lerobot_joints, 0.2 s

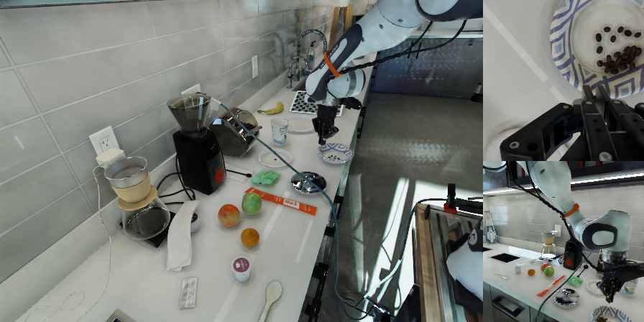R joints -22 27 -19 -116 17 143 -105, 464 -394 84, 4 -1 -100, -80 60 -4, 10. Camera 303 535 593, 43 -72 -54, -88 -47 -7
{"j1.pos": -21.7, "j2.pos": 26.9, "j3.pos": -19.0, "j4.pos": -116.3, "j5.pos": 16.5, "j6.pos": 143.1, "j7.pos": -105.3, "grip.pos": 11}

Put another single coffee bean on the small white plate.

{"j1.pos": -18.2, "j2.pos": 28.4, "j3.pos": -19.7, "j4.pos": -112.6, "j5.pos": 14.8, "j6.pos": 139.1, "j7.pos": -97.8, "grip.pos": 0}
